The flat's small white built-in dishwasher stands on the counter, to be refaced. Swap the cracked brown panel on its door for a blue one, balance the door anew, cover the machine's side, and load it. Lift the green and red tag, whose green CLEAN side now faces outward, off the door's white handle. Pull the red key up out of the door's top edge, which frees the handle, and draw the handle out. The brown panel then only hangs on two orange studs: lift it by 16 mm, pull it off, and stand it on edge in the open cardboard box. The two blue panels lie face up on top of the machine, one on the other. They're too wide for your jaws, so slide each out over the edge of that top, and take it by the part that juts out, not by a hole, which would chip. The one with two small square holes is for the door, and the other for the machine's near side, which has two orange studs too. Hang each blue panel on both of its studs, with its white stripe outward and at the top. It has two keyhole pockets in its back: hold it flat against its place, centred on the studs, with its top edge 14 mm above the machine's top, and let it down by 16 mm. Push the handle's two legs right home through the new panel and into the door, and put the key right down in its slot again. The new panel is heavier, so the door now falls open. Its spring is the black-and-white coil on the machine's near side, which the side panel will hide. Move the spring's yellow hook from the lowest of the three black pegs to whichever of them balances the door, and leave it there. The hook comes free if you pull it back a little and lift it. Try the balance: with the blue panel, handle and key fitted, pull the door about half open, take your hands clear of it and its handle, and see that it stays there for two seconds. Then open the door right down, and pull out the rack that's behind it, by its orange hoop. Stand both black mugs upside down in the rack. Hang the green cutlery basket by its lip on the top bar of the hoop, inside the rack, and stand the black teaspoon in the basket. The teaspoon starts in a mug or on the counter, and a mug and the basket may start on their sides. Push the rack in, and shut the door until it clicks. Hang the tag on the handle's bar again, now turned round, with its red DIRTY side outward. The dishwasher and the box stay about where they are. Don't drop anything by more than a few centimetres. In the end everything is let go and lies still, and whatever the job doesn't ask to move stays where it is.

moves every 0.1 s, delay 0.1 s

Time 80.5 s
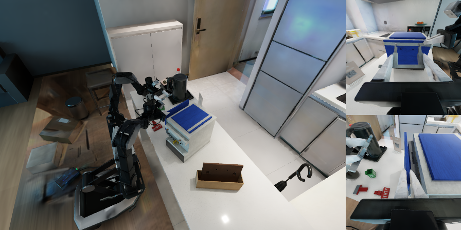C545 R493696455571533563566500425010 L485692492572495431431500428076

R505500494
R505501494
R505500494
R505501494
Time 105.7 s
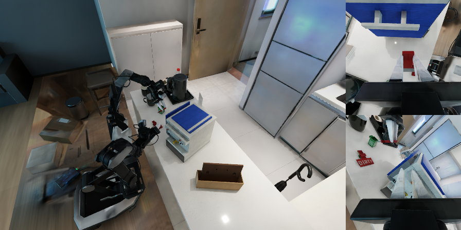C545 R477700430543514589568430478019 L483709478551571451429503430028

L518445494484501486490
L520447495484501486490
L522449495484501486490
L526456492485502486490
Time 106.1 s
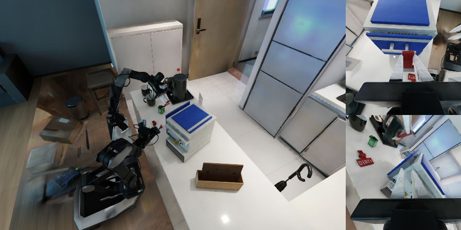C545 R477700430543514589568430478019 L491690476561549437429498430028

L530459489486503485490
L530469484488503486490
L529477480490503487490
L524483478491503489490
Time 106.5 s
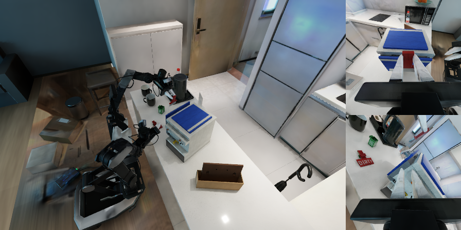C545 R477700430543514589568430478019 L503678473566525429427498431028

L512487482495503493490
L507493483496502494490
L507493483496502493490
L506497481496503494490
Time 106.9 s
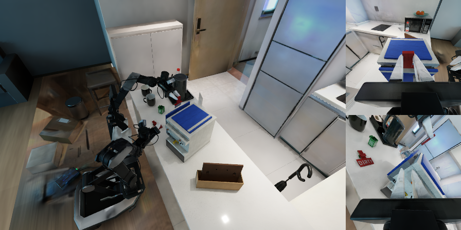C545 R477700430543514589568430478019 L511675468567513427426499433028

L504501484497502497490
L501503489
L497502493
L495501495
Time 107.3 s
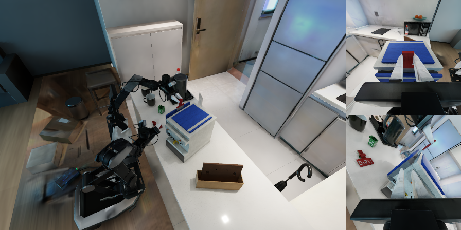C545 R477700430543514589568430478019 L513678464566509425425499434028

L495500496
L495498496
L495497496
L495497496
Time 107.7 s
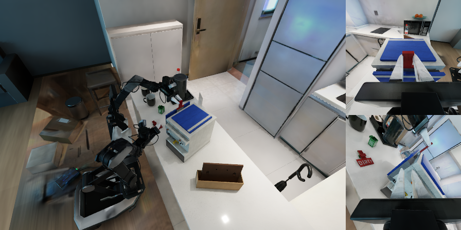C545 R477700430543514589568430478019 L513682464566509425425499434028

L495494496
L495491496
L495489496
L495489496
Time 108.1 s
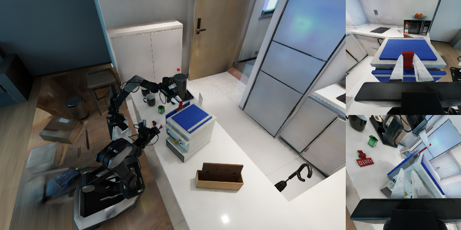C545 R477700430543514589568430478019 L513683464566509425425499434028

L496491496
L498496497
L499499499
hold
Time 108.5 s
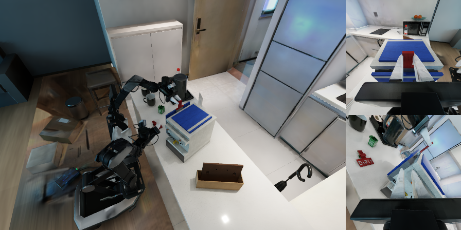C545 R477700430543514589568430478019 L512681463566508425425500434028

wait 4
L500503500
L501506499
L501507499
L501508499
L501510499
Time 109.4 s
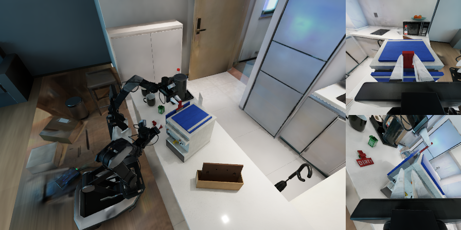C545 R477700430543514589568430478019 L512682463566508425425500434028

L501511500
L501508500
L501508500
L501509500
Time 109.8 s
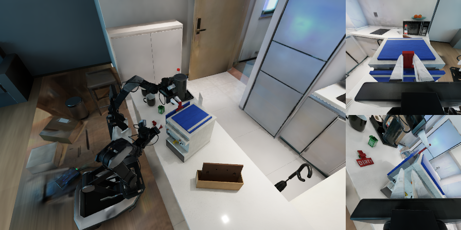C545 R477700430543514589568430478019 L512684463566508425425500434028

L501512500
L501513500
L501513500
L501511500
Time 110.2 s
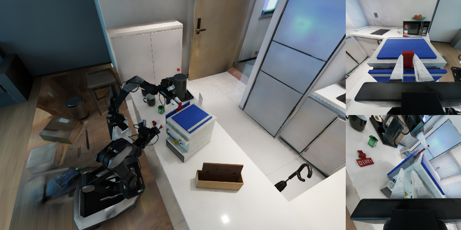C545 R477700430543514589568430478019 L512686463566507425425501434028

L501511500
L501511500
L501513500
L502513500
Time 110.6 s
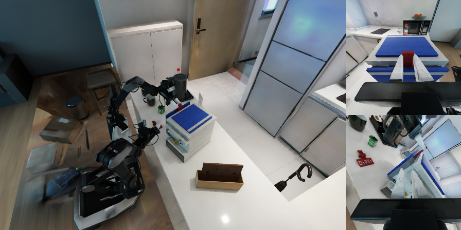C545 R477700430543514589568430478019 L512688463566507425425500434028

L502513500
L501510500
L501507501
L501504501
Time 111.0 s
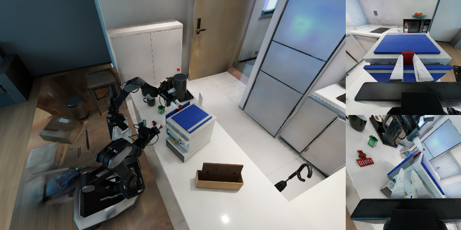C545 R477700430543514589568430478019 L512691463566508425425500434028

L501504501
L501504501
L501504501
L501504501
L501504500
L501504500
L501503500
L501503500
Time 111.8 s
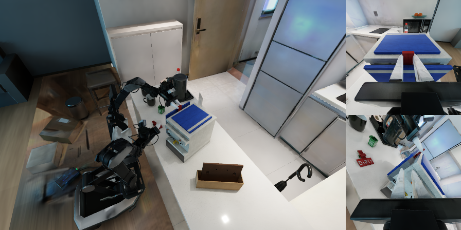C545 R477700430543514589568430478019 L512691463566507425425500434028

L501503500
L501503500
L500503500
L500503500
L500503500
L500502500
L500502500
L500502500
L500502500
L500502500
L500502500
L500502500
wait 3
R507508489500504506521 L500502500500500500524
R513517478500507512521 L500502500500500500524
R514518477500507511513 L500501500500500500520
R511515479501507511500 L488485510500500498500
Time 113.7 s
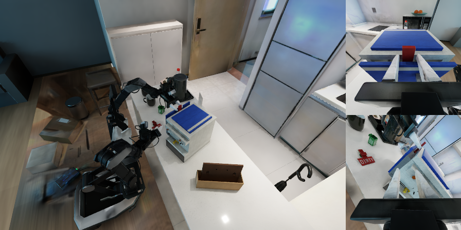C545 R480704426546518587573437474039 L512695462565510425424499435048

R509515481502508512500 L476483518501500498500
R508513482502507511500 L473483523
R507514483503508513500 L473481508507500501460
R507515483504511515500 L472481493512501505460
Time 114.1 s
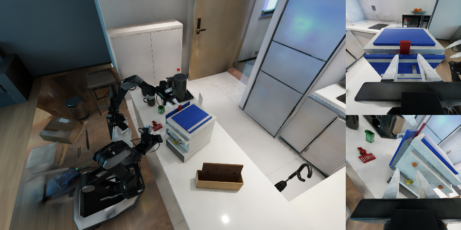C545 R483709420550523584580451466040 L505694468565514425425498434044

R506516486505512516500 L479482492513503507463
R506516490505512516500 L488483498512504507483
R508515494505512515500 L501498509511501509500
R510516497505513515500 L509510515511500510500
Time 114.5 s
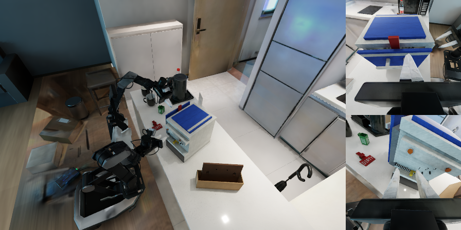C545 R486714415558528577581472449040 L498693466558537427422499437000

R511517500503512513500 L514519517511498508500
R510517501502509511500 L516519515510497505500
R510514501501507509500 L513515510508497502500
R508509501501505505500 L510507507505498500500
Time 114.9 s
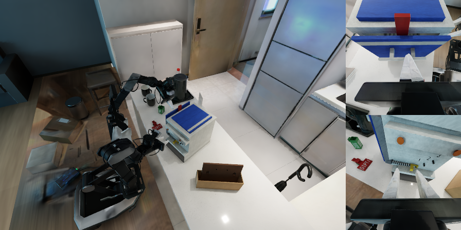C545 R490720414563535569576489436040 L501703471553555436424498435000

R509509500500505504500 L505498504
R510511498500506505500 L504492503
R510511498500506505500 L503493502500499497500
R509509498500505504500 L503492502500499497500
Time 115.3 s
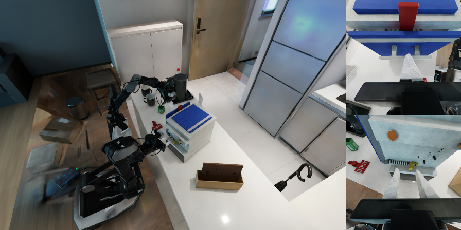C545 R492723414565539565572494431040 L502706472552558438424498435000

R508507498500504503500 L502492502500500497500
R508506498500504503500 L502492502
R507506498500504503500 L502493502
R507506498500504503500 L501495501
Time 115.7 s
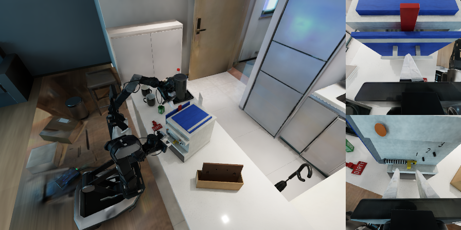C545 R495726414567541562569498428040 L503705473553558438424499435000

R505506498500503502500 L501497500
R504503499 L501497500
R502501499 L500498500
R502501499
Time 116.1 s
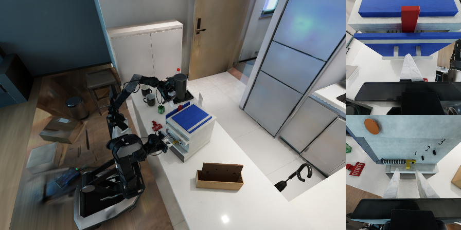C545 R496727414567543561567499426040 L503705473554557438424500435000

R502501499
R501501499
hold
hold
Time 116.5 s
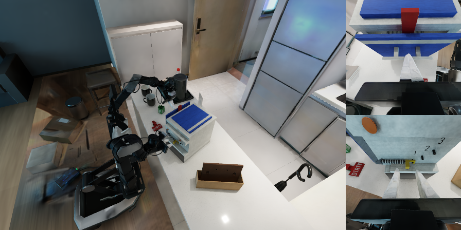C545 R496728414567543560567499426040 L503704473554557438424500435000

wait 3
R505505503
R510510507
R512515508
R510514508
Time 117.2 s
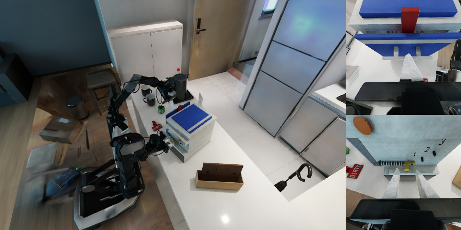C545 R499729415568542560566499425040 L503704473554557438424500435000

R509511507
R505506504
R504505503
R504504504
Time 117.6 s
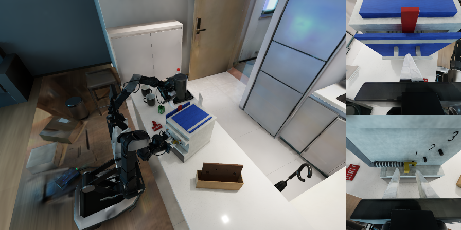C545 R502733417568543559566500425040 L503704473554557438424500435000

R505505505
R505506505
R505506504
R504505503
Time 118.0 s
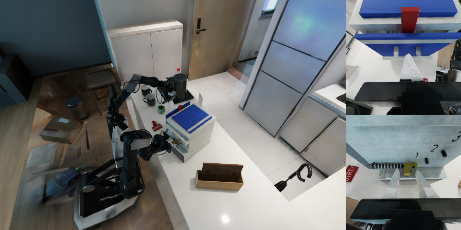C545 R503734418568543559566500425040 L503704473554557438424500435000

R502502502499500500460
R501500502499499500460
R500500501500499500474
R500499500500500499489
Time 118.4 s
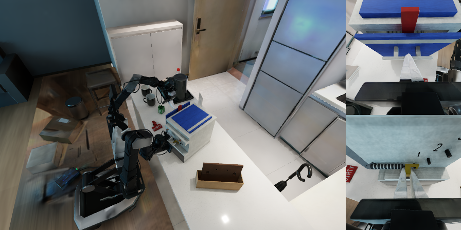C545 R504735419567544560566500425012 L503704473554557438424500435000

R500499500500500499489
R501498500500500499489
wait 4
R504498495498500498490
R508496491496500497490
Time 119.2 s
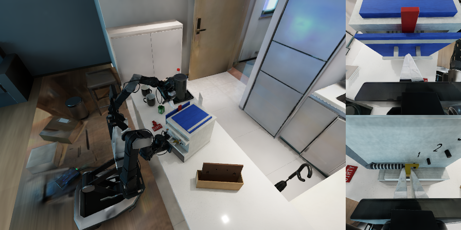C545 R504735419568543560566499425012 L503704473554557438424500435000

R507491492491500493490
R504485496487500489490
R506483493488501489490
R508483491491501491490
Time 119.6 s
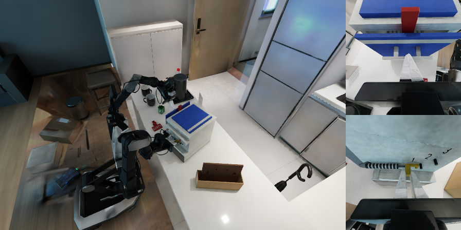C545 R506731417572543555566482427012 L503704473554557438424500435000

R512487487495501494490
R514489484498502497490
R514497484503503502490
R513503485506503505490
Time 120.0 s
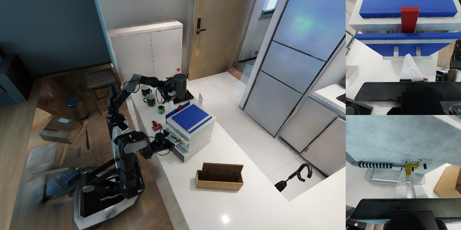C545 R509728413573542554567474430012 L503704473554557438424500435000

R509508490508504506490
R505509494507504505490
R504507496505504504490
R504503496502504502490
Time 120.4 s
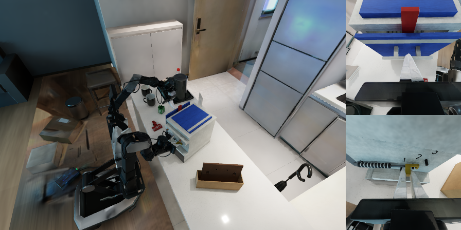C545 R509731413569543558569485429012 L503704473554557438424500435000

R503501497501504500490
R501501499501504500490
R499501501501504500490
R499501502501503500490
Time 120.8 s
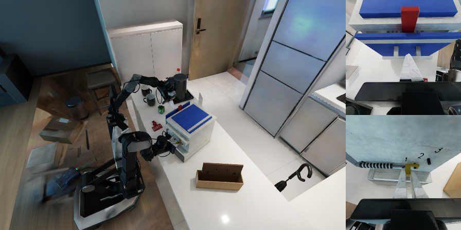C545 R509732414570543558568487428012 L503704473554557438424500435000

R499501502
hold
hold
hold
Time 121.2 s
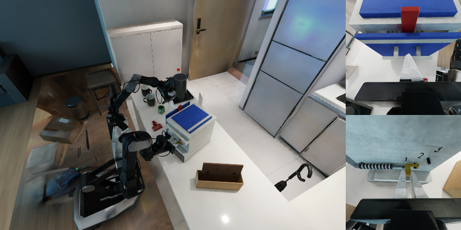C545 R509732414571542556566486426012 L503704473554557438424500435000

hold
R500501500500501501519
R500501500500501501519
R499501501500500501515
R498501501
hold
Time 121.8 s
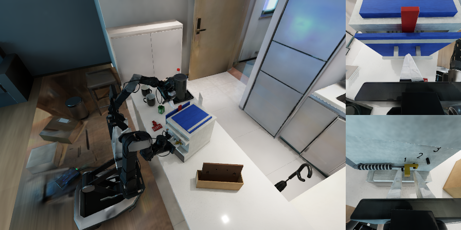C545 R509732414572543555565487425030 L503704473554557438424500435000

hold
hold
R492492494
R484485489
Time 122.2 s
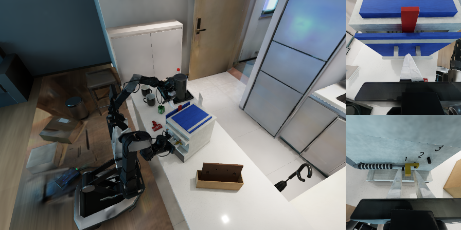C545 R508732414571543555566487426030 L503704473554557438424500435000

R480478485
R479477485
R487485490
R494492496
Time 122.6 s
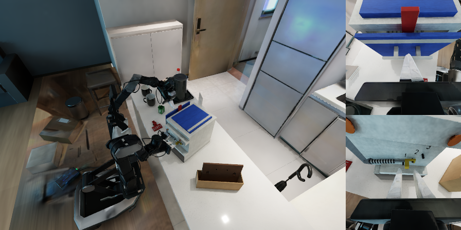C545 R502725409571543555566487426030 L503704473554557438424500435000

R499499498
R499501499
hold
hold
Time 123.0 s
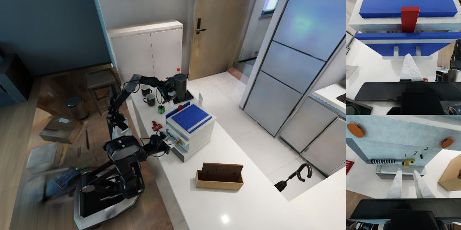C545 R501724409571543556566487426030 L503704473554557438424500435000

hold
L505504495
L510510489
L513514485
L512517482
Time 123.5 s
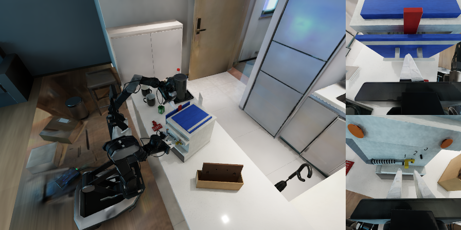C545 R501724409571543556566487426030 L506707471554557438425500434000

L501515495497501498500
L491515508494500496500
L482519518493499497500
L481526522494499498500
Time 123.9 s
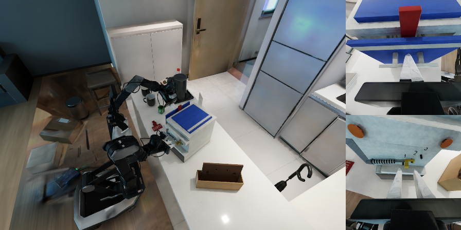C545 R501724409571543556566487426030 L506707470558548434423503436000

L482535522494499500500
L484536520494499500500
L486532515494499499500
L489526511495499499500
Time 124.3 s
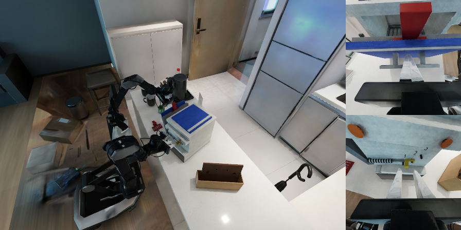C545 R501724409571543556566487426030 L501716477561538430424502435000

L491521509496499499500
L494513505
L496513504498500500500
L497512503497500499500
